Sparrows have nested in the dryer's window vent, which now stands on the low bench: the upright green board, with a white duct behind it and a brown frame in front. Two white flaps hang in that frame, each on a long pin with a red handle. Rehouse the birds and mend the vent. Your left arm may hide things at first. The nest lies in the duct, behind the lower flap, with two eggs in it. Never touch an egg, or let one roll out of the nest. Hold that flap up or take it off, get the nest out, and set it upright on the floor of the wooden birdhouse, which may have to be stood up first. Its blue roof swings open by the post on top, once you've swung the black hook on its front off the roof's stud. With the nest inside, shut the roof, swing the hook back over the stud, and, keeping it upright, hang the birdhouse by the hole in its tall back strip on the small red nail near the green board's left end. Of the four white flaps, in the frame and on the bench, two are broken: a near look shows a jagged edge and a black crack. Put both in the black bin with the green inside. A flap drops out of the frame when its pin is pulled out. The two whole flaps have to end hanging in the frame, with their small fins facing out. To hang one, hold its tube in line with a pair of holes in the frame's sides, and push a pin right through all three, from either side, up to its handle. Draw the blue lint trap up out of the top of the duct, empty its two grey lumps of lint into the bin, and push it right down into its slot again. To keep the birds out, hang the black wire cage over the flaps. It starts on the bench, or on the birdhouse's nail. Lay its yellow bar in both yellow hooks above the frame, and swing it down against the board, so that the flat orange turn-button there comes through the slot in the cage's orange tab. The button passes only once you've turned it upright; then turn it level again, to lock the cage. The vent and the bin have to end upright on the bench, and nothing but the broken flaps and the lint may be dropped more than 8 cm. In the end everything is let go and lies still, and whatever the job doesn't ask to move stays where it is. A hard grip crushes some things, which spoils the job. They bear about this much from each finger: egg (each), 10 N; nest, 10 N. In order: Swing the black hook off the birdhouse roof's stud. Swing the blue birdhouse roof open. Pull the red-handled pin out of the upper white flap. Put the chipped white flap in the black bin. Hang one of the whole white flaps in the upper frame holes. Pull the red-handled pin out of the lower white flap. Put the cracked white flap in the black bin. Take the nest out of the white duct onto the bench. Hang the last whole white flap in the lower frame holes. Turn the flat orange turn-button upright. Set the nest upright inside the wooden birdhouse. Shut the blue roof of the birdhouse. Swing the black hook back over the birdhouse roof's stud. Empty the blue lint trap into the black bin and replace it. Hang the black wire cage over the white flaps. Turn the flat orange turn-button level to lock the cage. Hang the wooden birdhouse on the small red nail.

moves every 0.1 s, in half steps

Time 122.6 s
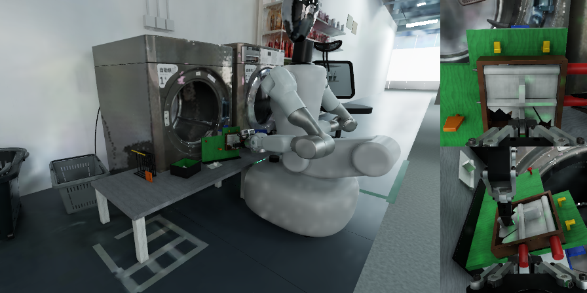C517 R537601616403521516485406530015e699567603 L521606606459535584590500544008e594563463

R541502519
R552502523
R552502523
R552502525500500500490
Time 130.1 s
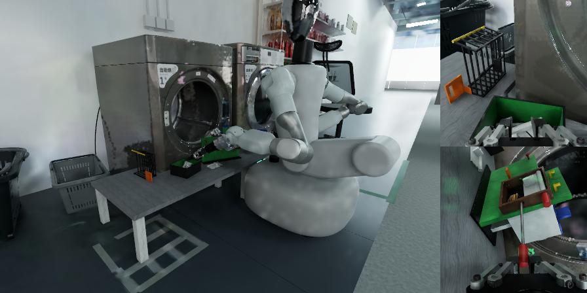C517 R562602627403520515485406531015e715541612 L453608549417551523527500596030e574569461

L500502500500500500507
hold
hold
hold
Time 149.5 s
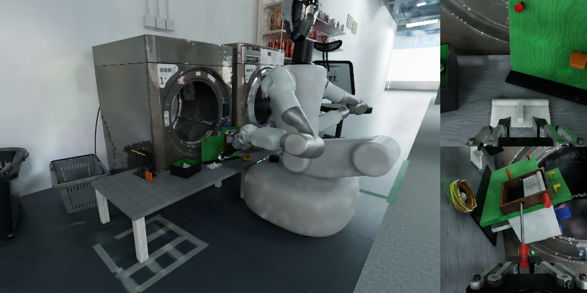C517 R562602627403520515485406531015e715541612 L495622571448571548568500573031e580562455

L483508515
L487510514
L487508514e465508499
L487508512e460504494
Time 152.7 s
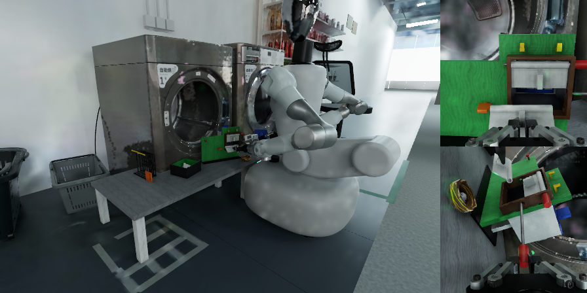C517 R562602627403520515485406531015e715541612 L520604591454525585588499547008e588550448

L521490519507504504493e546510526
L512494513505504503493e552508527
L503498505
L509498506504500501493
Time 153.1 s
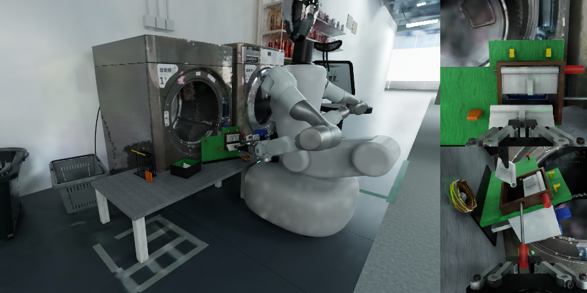C517 R562602627403520515485406531015e715541612 L522602593456521587589500545008e594551452

L512494509
L514498511504504503493e521504515
L512494513505504503493e523506517
L505496507
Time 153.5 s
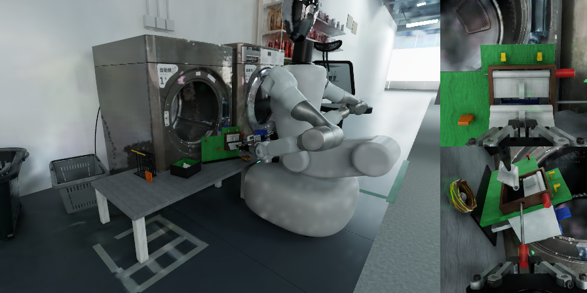C517 R562602627403520515485406531015e715541612 L525601595458518589590500543008e596552454

L503496505
L504498503
hold
hold
L501500506504510501493
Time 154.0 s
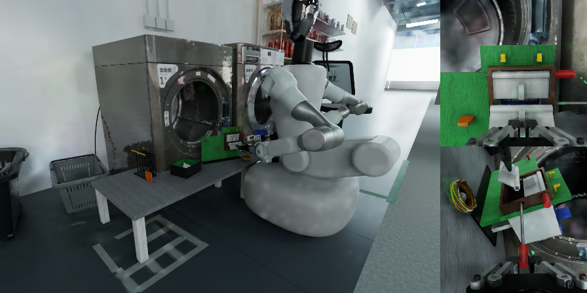C517 R562602627403520515485406531015e715541612 L525601596459517589591499542008e596553454

L501502513508518502493
L493504513505520505493
L493502515503514505493e483522511
L489498514501506504493e508520520
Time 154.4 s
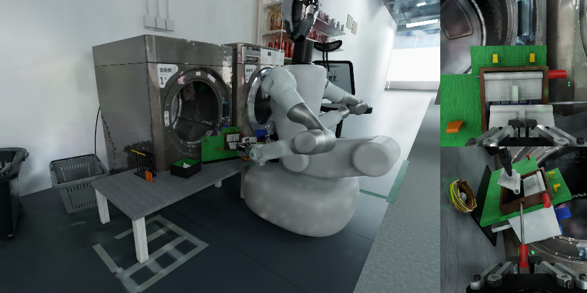C517 R562602627403520515485406531015e715541612 L525602598469513594595500531008e590556454

L489498512
L490498508
L491500504
L491500502500496500493
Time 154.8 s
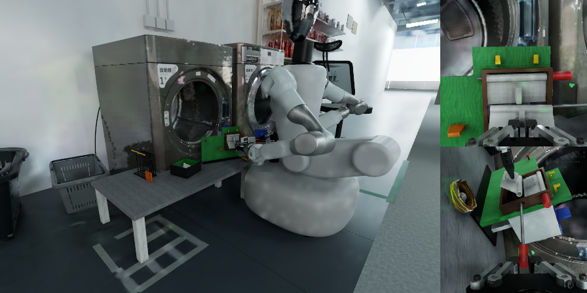C517 R562602627403520515485406531015e715541612 L523601600468513594595500532008e591558456

L491500502
L494500507500492498493
L498498512500488500493e532506523
L498496512502488500493
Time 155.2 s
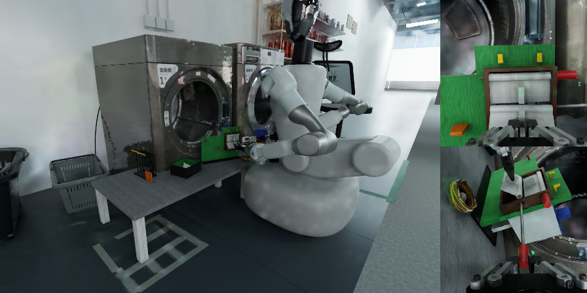C517 R562602627403520515485406531015e715541612 L522602601463514592593501538008e595559459

L498496512502488498493
L500498512500490498493
L500498512502492498493
L500496508e499504504
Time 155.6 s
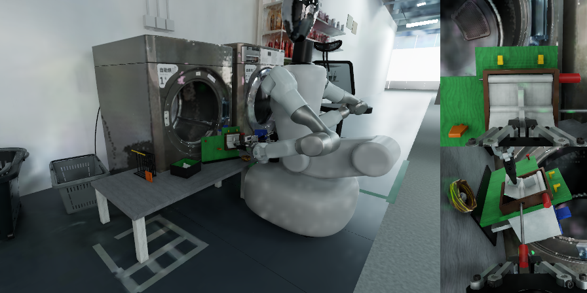C517 R562602627403520515485406531015e715541612 L522601603457513589590500544008e599560462

Le493502496
hold
hold
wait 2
R496500501
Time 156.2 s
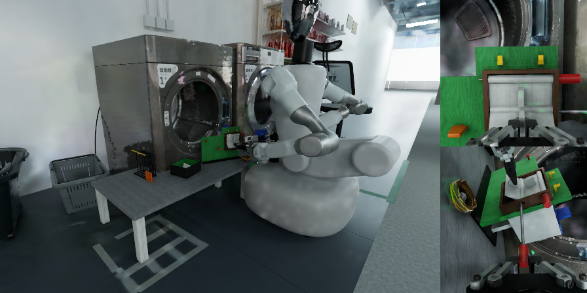C517 R562602627403520515485406531015e715542612 L522601603457513589590500544008e598560462

R489500502
R486500497
R487502493
R491502494
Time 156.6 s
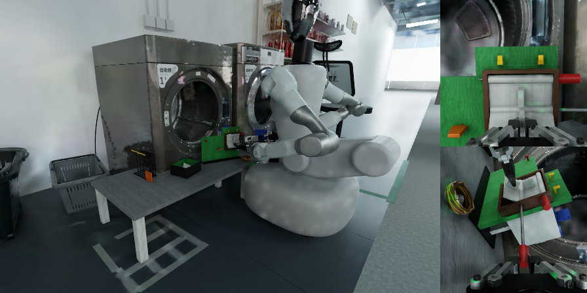C517 R560601627403520515485406531015e714544611 L522601603457513589590500544008e598560462

R491502494
R489502492
R489502492
R489502492
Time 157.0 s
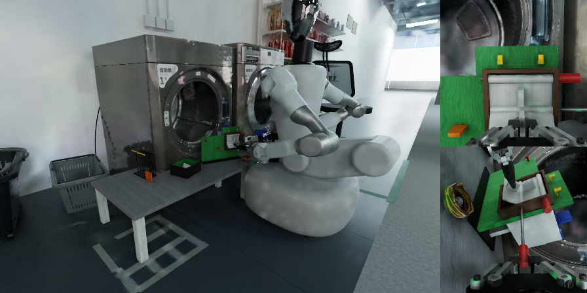C517 R558601626403520515485406531015e713546610 L522601603457513589590500544008e598560462

R488502491
R489502492
R489502492
R488502489
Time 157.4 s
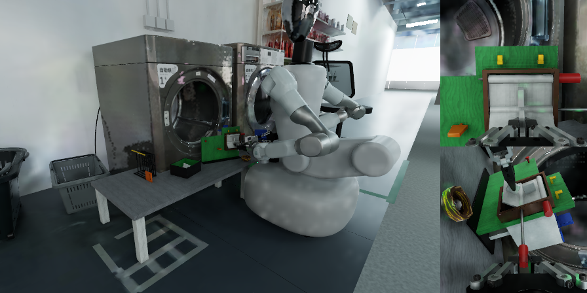C517 R555601625403520515485406531015e712548609 L522601603457513589590500544008e598560462

R490502490
R489502492
R488502491
R489502492
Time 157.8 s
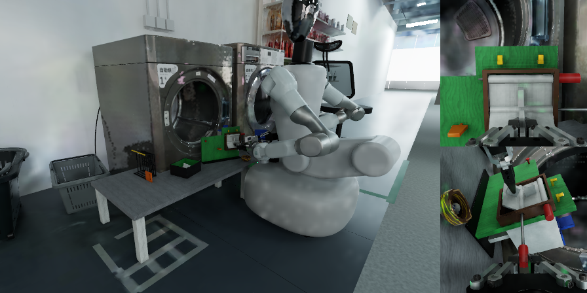C517 R553601624403520515485406531015e710551608 L522601603457513589590500544008e598560462

R490502490
R488502489
R488502489
R488502489
